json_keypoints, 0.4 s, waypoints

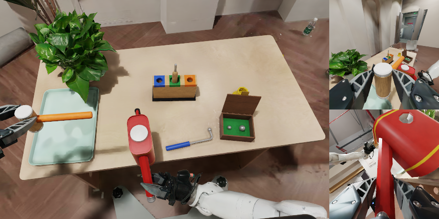R 238 117 50, 25 90 37, 77 5 -64, 33. L 363 376 348, 59 -74 -32, -78 -63 0, 38. Camera 93 63 817, 48 -4 -88, -8 -100 0
{"right": {"points": [207.9, 9.3, 6.3, 217.7, 115.5, 67.4, 258.4, 118.1, 33.3]}, "left": {"points": [291.4, 464.9, 385.7, 340.2, 358.1, 347.9, 385.3, 394.3, 347.8]}}

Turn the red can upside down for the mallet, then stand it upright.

{"right": {"points": [208.8, 9.6, -5.5, 232.2, 116.2, 45.2, 247.5, 117.1, 32.4]}, "left": {"points": [292.0, 464.8, 385.8, 355.6, 369.7, 347.9, 371.1, 382.3, 347.9]}}
